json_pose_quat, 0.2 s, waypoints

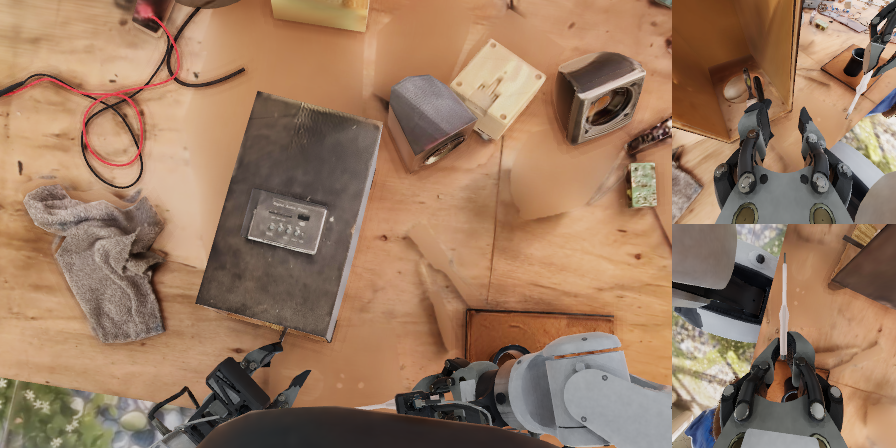R 173 -99 111, -18 54 -82, 95 31 -1, 9. L 190 77 115, 77 -55 -34, -58 -81 0, 35. Camera 207 21 1054, 17 3 -98, 16 -99 0
{"right": {"position": [0.173, -0.099, 0.111], "rotation": [0.245, -0.561, -0.771, -0.173], "gripper": 0.009}, "left": {"position": [0.190, 0.077, 0.115], "rotation": [0.176, 0.778, -0.251, 0.549], "gripper": 0.035}}

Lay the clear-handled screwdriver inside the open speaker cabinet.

{"right": {"position": [0.196, -0.114, 0.137], "rotation": [0.228, -0.544, -0.792, -0.157], "gripper": 0.000}, "left": {"position": [0.171, 0.048, 0.135], "rotation": [0.247, 0.733, -0.348, 0.529], "gripper": 0.036}}
